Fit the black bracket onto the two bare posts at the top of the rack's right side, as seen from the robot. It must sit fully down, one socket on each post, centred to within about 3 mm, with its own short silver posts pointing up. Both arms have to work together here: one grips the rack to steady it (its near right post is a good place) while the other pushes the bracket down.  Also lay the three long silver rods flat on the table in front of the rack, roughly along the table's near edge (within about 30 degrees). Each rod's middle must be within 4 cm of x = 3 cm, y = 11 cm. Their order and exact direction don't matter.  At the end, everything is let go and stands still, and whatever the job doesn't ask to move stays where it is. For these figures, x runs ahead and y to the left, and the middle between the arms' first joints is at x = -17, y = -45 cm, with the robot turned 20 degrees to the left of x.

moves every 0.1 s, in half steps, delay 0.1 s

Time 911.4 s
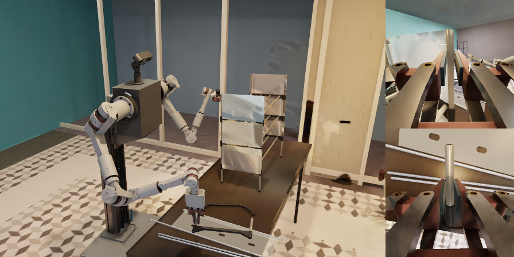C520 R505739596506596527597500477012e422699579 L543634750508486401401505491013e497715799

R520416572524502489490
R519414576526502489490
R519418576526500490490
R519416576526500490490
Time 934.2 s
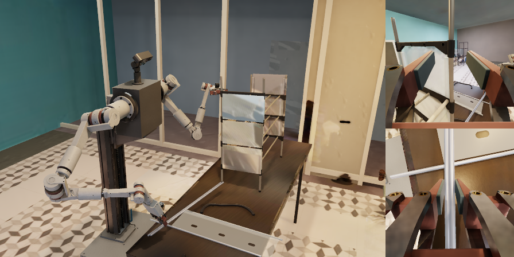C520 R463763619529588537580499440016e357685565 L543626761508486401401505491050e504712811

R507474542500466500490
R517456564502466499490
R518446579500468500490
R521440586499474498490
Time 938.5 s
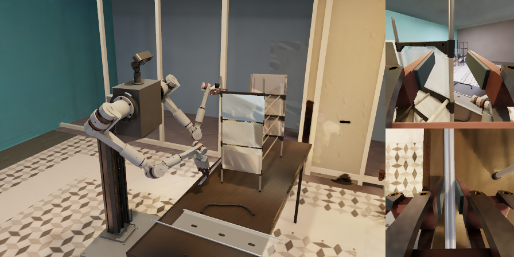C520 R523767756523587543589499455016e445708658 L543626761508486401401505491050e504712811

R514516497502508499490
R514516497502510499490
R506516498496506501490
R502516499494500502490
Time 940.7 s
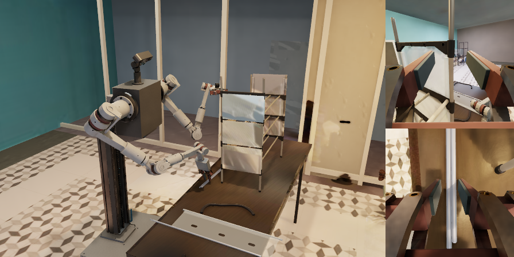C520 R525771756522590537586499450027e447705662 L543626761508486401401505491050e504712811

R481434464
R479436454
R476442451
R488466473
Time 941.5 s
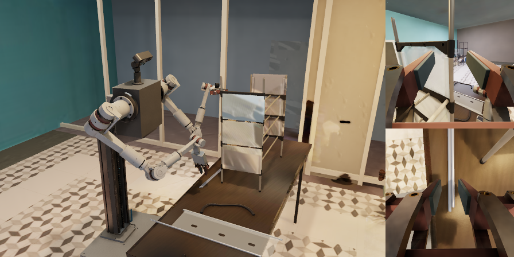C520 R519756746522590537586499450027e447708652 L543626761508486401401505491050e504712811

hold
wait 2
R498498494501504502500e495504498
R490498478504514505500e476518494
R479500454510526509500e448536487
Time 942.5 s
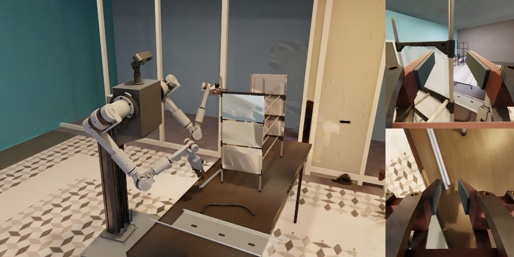C520 R512756726527589536562512423027e427718647 L543626761508486401401505491050e504712811

R413536302501576519500e348540475
R392534286496578518500e340526476
R370530277490580521500e340512476
R358520292485574518500e351500478
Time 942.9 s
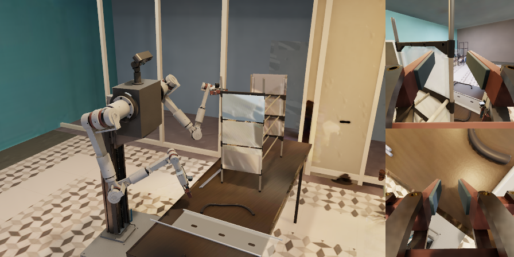C520 R492762682530594518507517402027e395726642 L543626761508486401401505491050e504712811

R359506313481566513500e365490479
R373496346483554511500e389484481
R398490384486538507500e416484486
R439492433491522503500e450488491
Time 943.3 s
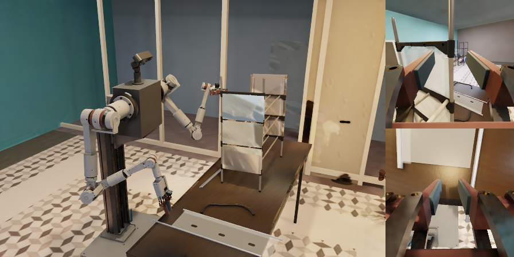C520 R465763644523597493461503408027e370724638 L543626761508486401401505491050e504712811

R475498477496508501500e482496496
R494500496
hold
hold
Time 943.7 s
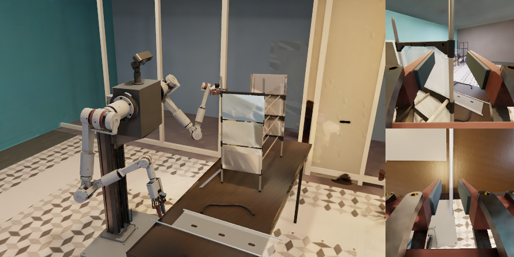C520 R459763638521597489454500411027e364723637 L543626761508486401401505491050e504712811

hold
R502502499
R502504499
R502506499499500498500
R504506499
R501506497
R501504497499500498500
R501504497
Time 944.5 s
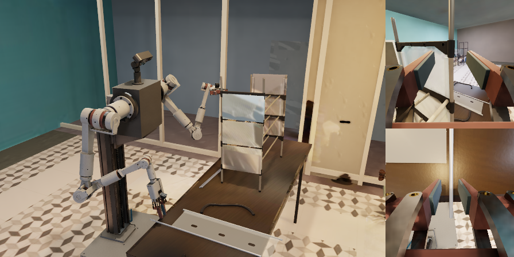C520 R460763638523597488454500411027e364723637 L543626761508486401401505491050e504712811

R502506499
R502504499499502498500
R501504497
R502506499497500499500
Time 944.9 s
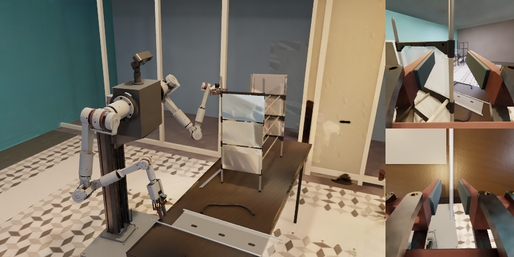C520 R461764638524596488454500411027e363722636 L543626761508486401401505491050e504712811

R502504499
R500504500
R502506499499500498500
R504506499
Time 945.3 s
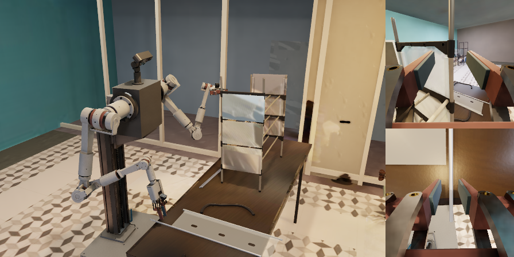C520 R461765637525596487454500411027e362722636 L543626761508486401401505491050e504712811

R501506497
R501506497499500498500
R502504499
R500504500
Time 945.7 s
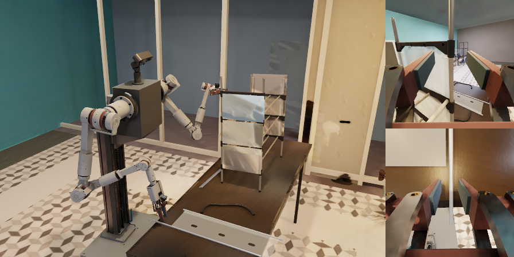C520 R461766637526596486454500411027e360722636 L543626761508486401401505491050e504712811

R504506499499500498500
R503506497
R499506498499500498500
R502506499
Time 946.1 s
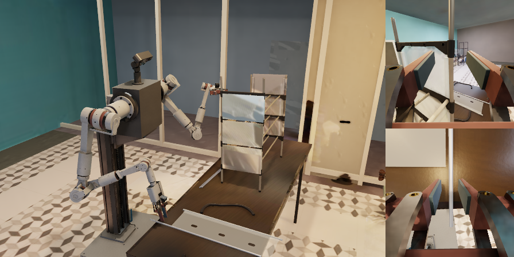C520 R462767637527595486454500411027e359721636 L543626761508486401401505491050e504712811

R500504500
R501504497499500498500
R503506497
R501506497
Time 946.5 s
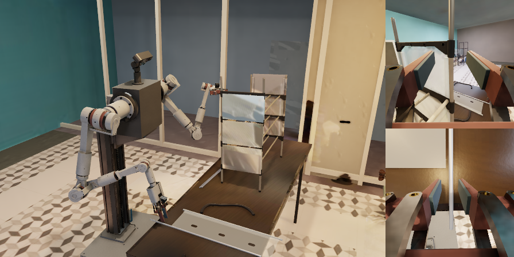C520 R462768636529595485454500411027e358721635 L543626761508486401401505491050e504712811

R502506499499500498500
R502506499
R500504500
R502504499497500499500
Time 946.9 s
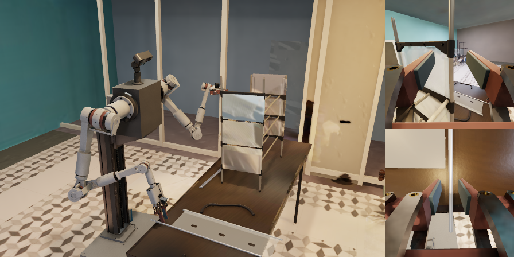C520 R463769636529594485454500411027e357721635 L543626761508486401401505491050e504712811

R504506499
R502506499499500498500
R501504497
R501506497499500498500
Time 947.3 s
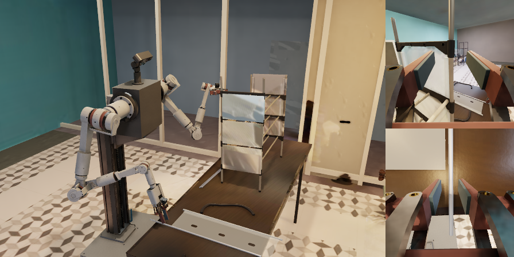C520 R463770636531594484454500411027e356720635 L543626761508486401401505491050e504712811

R502504499
R500504500
R501506497499500498500
R503506497
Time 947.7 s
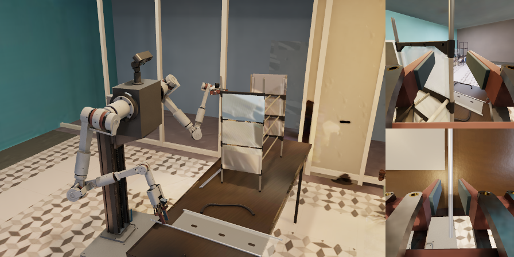C520 R464771636531594484454500411027e356720635 L543626761508486401401505491050e504712811

R501506497
R504506499499500498500e491498512
R502504499e491496512
R498504501
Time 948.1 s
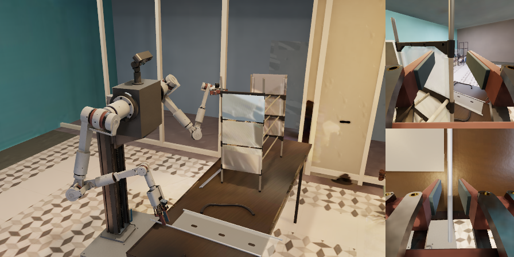C520 R464772635533593483454500411027e354720635 L543626761508486401401505491050e504712811

R500506500
R500508500
R500504500
R500504500
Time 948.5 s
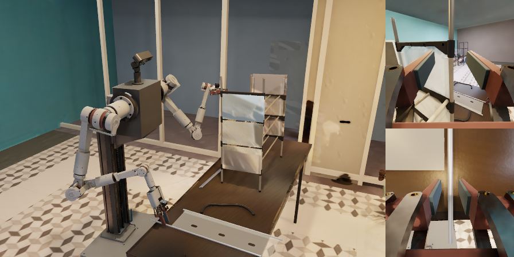C520 R464773635533593483454500411027e354719636 L543626761508486401401505491050e504712811

R500506500
R500506500
R500504500
R500504500
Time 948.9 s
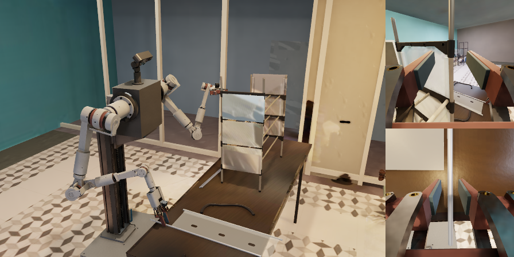C520 R464774635533593483454500411027e354719636 L543626761508486401401505491050e504712811

R500506500
R500508500
R500504500
hold
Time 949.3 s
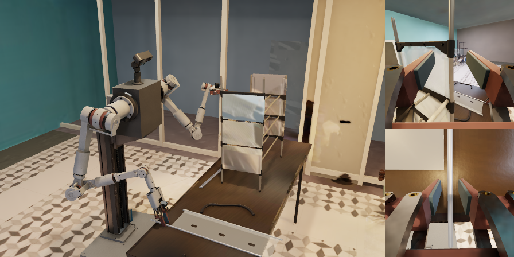C520 R464775635533593483454500411028e353719636 L543626761508486401401505491050e504712811

R500500500
R498498501
hold
R500500500500500500472
R500500500500500500472
R503498501500500500484
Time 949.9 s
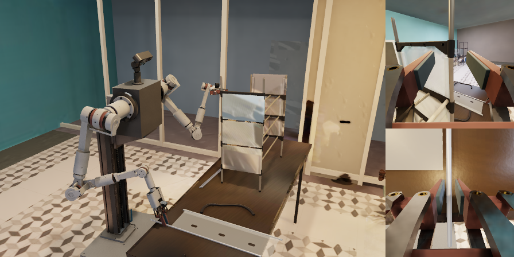C520 R464774635533593483454500411012e353719636 L543626761508486401401505491050e504712811

R500500500500500500493
R500500500500500500493
R497500499500500500493
R500492500
R500486500
R509472497498500494493
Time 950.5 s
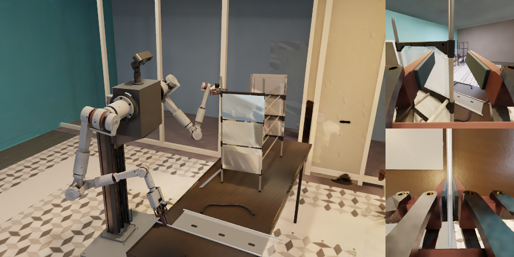C520 R464774635533593483454500411008e353719636 L543626761508486401401505491050e504712811

R516460492495500491493
R519460489495500493493
R526460489497500492493
R516476492
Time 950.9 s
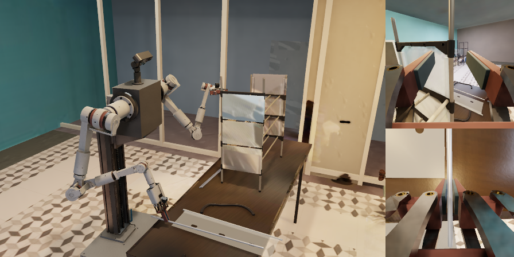C520 R466768634536591481454500411008e354720636 L543626761508486401401505491050e504712811

R504494499
hold
hold
R500500494500492500493
R500500489498484501493
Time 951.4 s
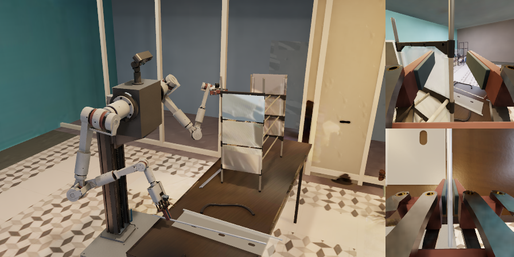C520 R468764633539590481455500411008e355720634 L543626761508486401401505491050e504712811

R501500485498476501493
R502500487500466500493
R499500485500464500493
R498500484498466501493
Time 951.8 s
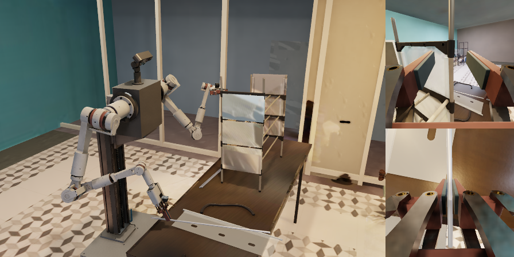C520 R468764632542590490475500403008e353718623 L543626761508486401401505491050e504712811

R499500481498466501493
R498500484500464500493
R498500482500464500493
R498500484498466501493
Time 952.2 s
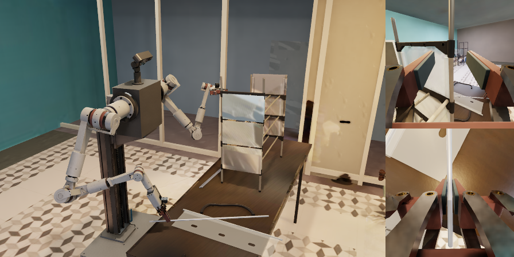C520 R468764629543590502503501400008e351713608 L543626761508486401401505491050e504712811

R500500483498466501493e501480451
R500500487500464500493
R499500485500466500493
R499500485498466501493
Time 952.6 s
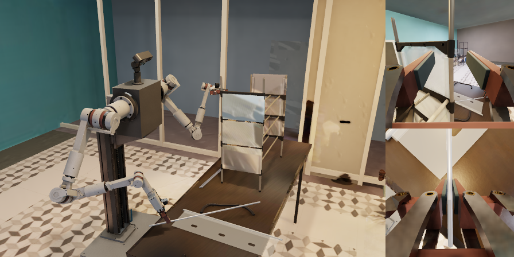C520 R468764627541590513530500405008e352708597 L543626761508486401401505491050e504712811

R500500483498466501493
R501500485500466500493
R501500485500464500493
R500498487500464500493
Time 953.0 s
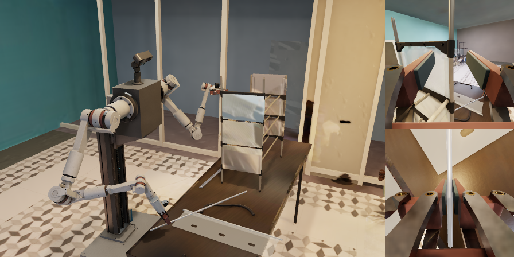C520 R468764624536590524555500416008e355704587 L543626761508486401401505491050e504712811

R501498485498466501493
R501500485498466501493
R503500486499466498493
R502500487500466500493
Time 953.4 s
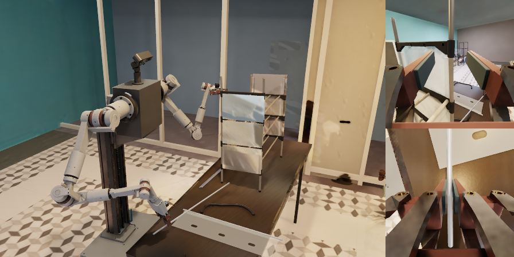C520 R468764622528591532576500435008e361702581 L543626761508486401401505491050e504712811

R504486511500466500493
R509472537500464500493
R514456563500466500493
R517446577499468498493
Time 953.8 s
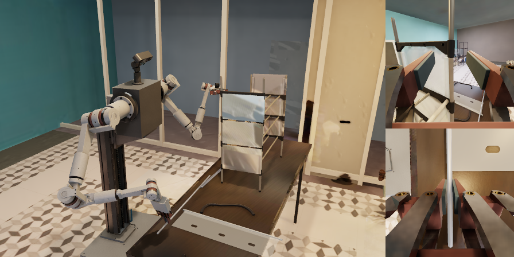C520 R468761626517591538590501457008e371703578 L543626761508486401401505491050e504712811

R522440588499474498493
R523438592499480498493
R517448577501488497493
R514456563501492497493
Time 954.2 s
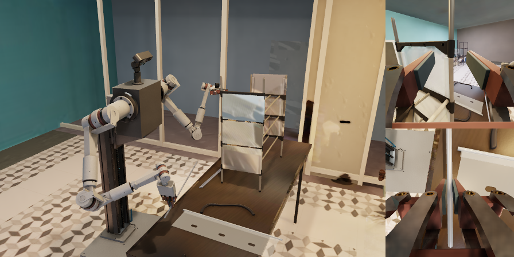C520 R472748644511591540596500473008e388708581 L543626761508486401401505491050e504712811

R508478533e534514524
R505494509e509508514
hold
hold
